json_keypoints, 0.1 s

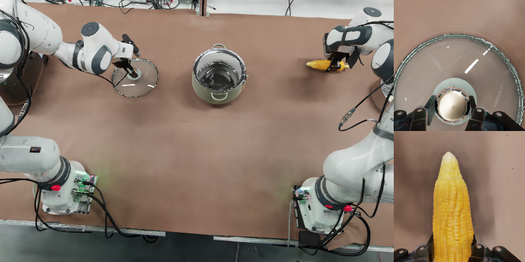R 659 -664 13, 0 0 -100, 100 -3 0, 44. L 524 330 52, 17 -19 -97, -76 -65 0, 47. Camera -174 -28 1071, 37 2 -93, 7 -100 1
{"right": {"points": [659.4, -664.9, 133.4, 627.5, -663.7, 13.4, 691.1, -665.3, 13.3]}, "left": {"points": [504.0, 353.2, 167.7, 498.9, 308.0, 51.7, 549.9, 351.6, 51.9]}}

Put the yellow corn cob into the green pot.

{"right": {"points": [657.8, -662.9, 139.0, 645.8, -662.2, 19.1, 669.5, -662.8, 19.0]}, "left": {"points": [502.4, 354.5, 169.0, 512.2, 323.0, 52.9, 532.4, 340.3, 52.9]}}
